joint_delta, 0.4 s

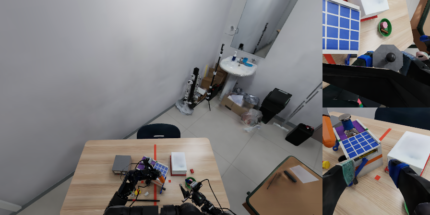R joints -68 73 8 110 48 7 37, 209 -190 223, 79 56 -26, 55 -83 -10, 43. L joints -19 -19 26 116 -61 27 74, 263 -24 259, 29 -72 -63, -34 -69 64, 32. Camera -86 -20 1222, 70 -3 -71, -3 -100 2

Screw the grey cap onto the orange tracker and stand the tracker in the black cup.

R386271824699525517085501 L580357599507699402351468
